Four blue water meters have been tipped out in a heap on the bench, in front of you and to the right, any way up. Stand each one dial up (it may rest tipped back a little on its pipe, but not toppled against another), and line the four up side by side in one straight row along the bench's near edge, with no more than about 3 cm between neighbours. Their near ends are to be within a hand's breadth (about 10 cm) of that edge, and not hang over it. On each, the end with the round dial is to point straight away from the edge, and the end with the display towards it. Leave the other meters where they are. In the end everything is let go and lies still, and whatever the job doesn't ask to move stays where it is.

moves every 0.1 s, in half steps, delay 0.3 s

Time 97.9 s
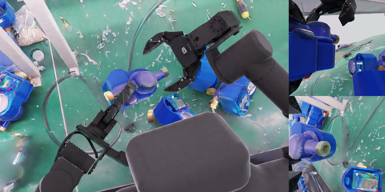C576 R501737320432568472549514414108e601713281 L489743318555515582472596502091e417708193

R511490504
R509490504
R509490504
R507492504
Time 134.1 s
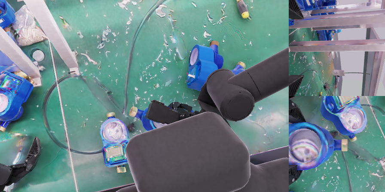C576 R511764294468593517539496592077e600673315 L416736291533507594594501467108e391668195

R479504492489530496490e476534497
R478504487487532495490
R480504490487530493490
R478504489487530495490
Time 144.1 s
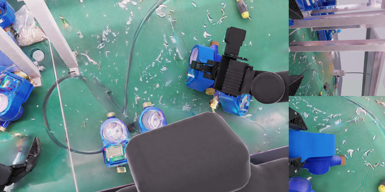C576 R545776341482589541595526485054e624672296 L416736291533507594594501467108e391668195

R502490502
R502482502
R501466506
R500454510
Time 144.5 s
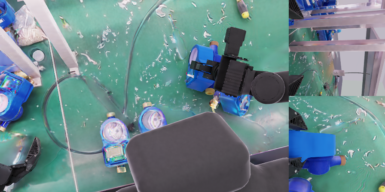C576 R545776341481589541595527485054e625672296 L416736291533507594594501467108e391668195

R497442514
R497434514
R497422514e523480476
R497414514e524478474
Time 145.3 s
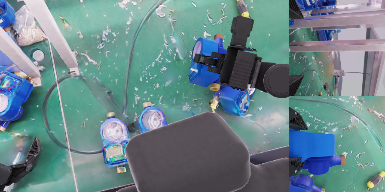C576 R545758340482590541595526485054e630666291 L416736291533507594594501467108e391668195

R500492508
R498492508
R499494506
hold
hold
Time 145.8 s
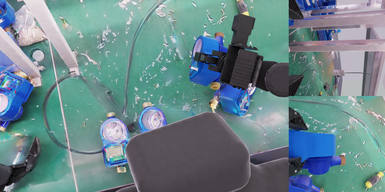C576 R545756341482589541595527485054e630665291 L416736291533507594594501467108e391668195

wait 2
R498490500
R498478500
R488480498498498508490
R480490498499496514490
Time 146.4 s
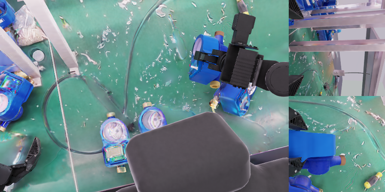C576 R545756341481589542595527485054e631665291 L416736291533507594594501467108e391668195

R473500492498494520490
R470508488495494523490
R469514481495494525490
R470518477496494528490
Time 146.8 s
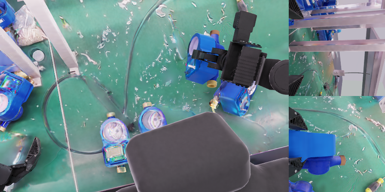C576 R541752341473587541593534487054e632664289 L416736291533507594594501467108e391668195

R474520470496494530490
R477520465496494530490
R483518464496496530490
R486518460496496530490
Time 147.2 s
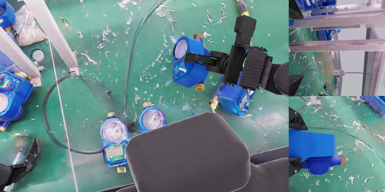C576 R532754337450579537583556492054e634663285 L416736291533507594594501467108e391668195

R491520457496496530490
R493520456496496528490
R500520453496498528490
R502518453496498528490
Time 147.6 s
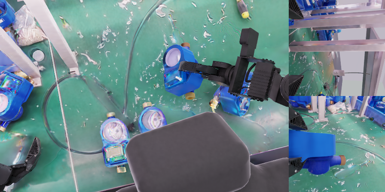C576 R528755331434567534570572495054e636664282 L416736291533507594594501467108e391668195

R506520452497498526490
R508520451499498526490
R511520447499498526490
R508520444496498528490
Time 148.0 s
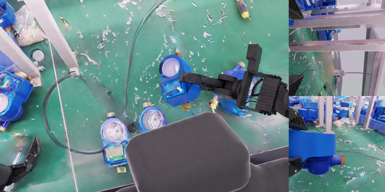C576 R527757323419549532551586496054e637665279 L416736291533507594594501467108e391668195

R508518442496496528490
R512516441497496526490
R519516441497498526490
R519514439499498526490
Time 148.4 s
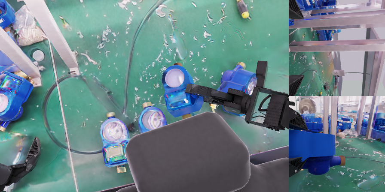C576 R530759315412534532535594497054e637668278 L416736291533507594594501467108e391668195

R521516439499498526490e492540490
R523516437497498526490e490542488
R527520440497498524490
R521522447497498522490
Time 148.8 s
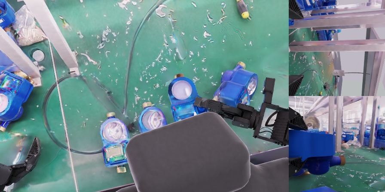C576 R534761306407517531517598499054e635673279 L416736291533507594594501467108e391668195

R514520460497500516490
R504522472496498507490
R498524481497498505490
R495522487497500505490
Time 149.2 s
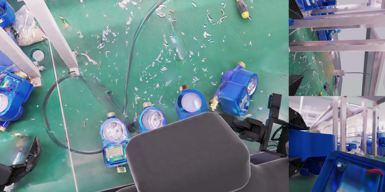C576 R540764298405503531503600500054e633681277 L416736291533507594594501467108e391668195

R493516484
R493508484
R493506486
R494508489
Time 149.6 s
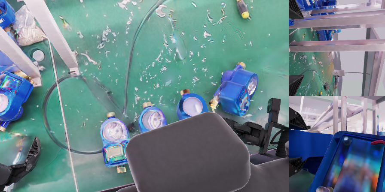C576 R541770296405502531501600499054e630685278 L416736291533507594594501467108e391668195

R494508489
R492508488
R492508488
R492504488
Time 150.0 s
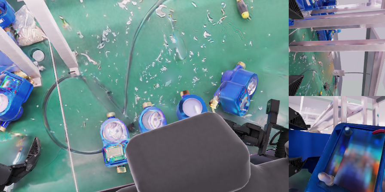C576 R541772296405502531501600499054e629687278 L416736291533507594594501467108e391668195

R492498488
R492494488
R492494488
R492494488
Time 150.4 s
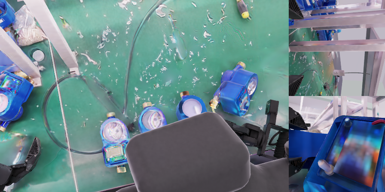C576 R541774296405502531502600499054e628689278 L416736291533507594594501467108e391668195

R492494488
R494496491
R497498493
R499500496
hold
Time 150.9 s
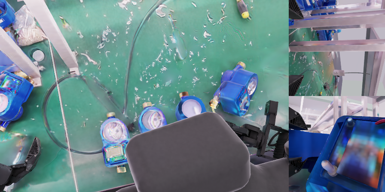C576 R541773296405501531500600499054e628689278 L416736291533507594594501467108e391668195

hold
hold
hold
R502508498504498501490
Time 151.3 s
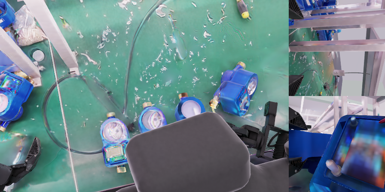C576 R541773295405500531499600498054e628690278 L416736291533507594594501467108e391668195

R505516497506498499490
R502520498
R502516498
R500508500
R502506502
R502506502500500498527
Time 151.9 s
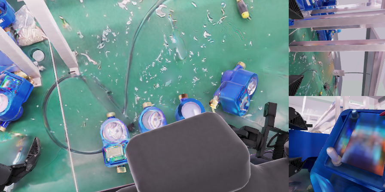C576 R541776294405499530499600501054e627692278 L416736291533507594594501467108e391668195

R502506502500500498527
R504508503500500498523
R506514501499500494509
R504512501
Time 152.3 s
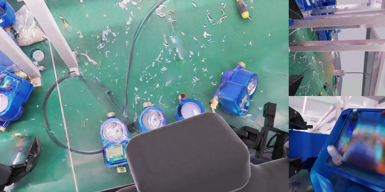C576 R540775294405497530498600501063e626692278 L416736291533507594594501467108e391668195

R504506501
R506504501
R506504501
R532500492
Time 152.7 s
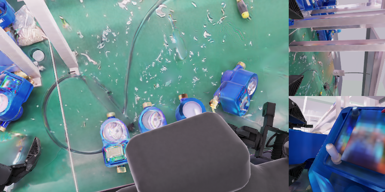C576 R540776294404498529499600501079e626692278 L416736291533507594594501467108e391668195

R561496484
R566498479
R548474484
R537448489496502499500
R548458514490508490500
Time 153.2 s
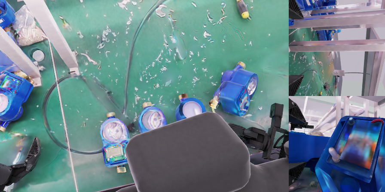C576 R547775293404498530499600502079e628690277 L416736291533507594594501467108e391668195

R559478533483512482500
R550486533487510485500
R548492535487510485511
R552498544483512482511
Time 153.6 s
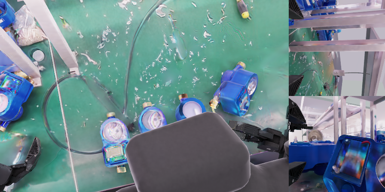C576 R557769293406506532504600496079e634679275 L416736291533507594594501467108e391668195

R547498540487512485509
R545496540487512485514
R551500541484512480511
R547496538489510483508
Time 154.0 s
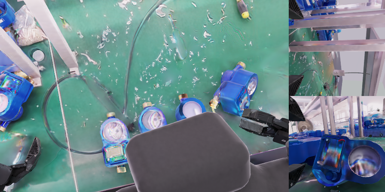C576 R567769300410521538516597483089e639668272 L416736291533507594594501467108e391668195

R542494535488510487510
R540498533486510487507
R540496535489510485505
R527496526492506490500
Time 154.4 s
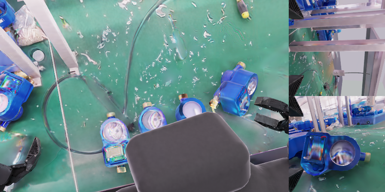C576 R577769307417537542526592471101e641659268 L416736291533507594594501467108e391668195

R512500523495504495500
R505508524495504495500
R500508520497504495500
R496506518499502496500
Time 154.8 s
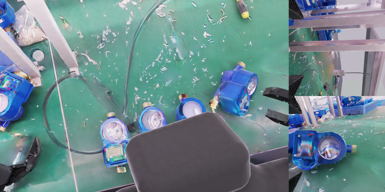C576 R583770312423547543532587461108e642655266 L416736291533507594594501467108e391668195

R495506513496502497500
R493504513
R492506511498500500500
R494506511496500497500
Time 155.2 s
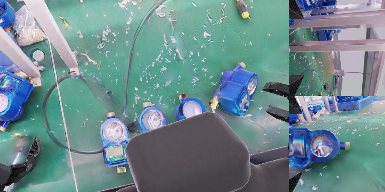C576 R585772316427552544534584458108e642655267 L416736291533507594594501467108e391668195

R494504511
R494500507
R494502501
R494500501
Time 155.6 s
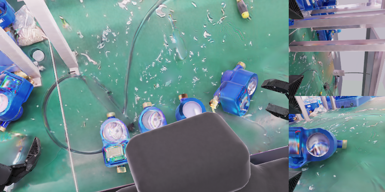C576 R585773318428554543536582456108e642655267 L416736291533507594594501467108e391668195

R494500501
R494500501
R494500501
R496500499
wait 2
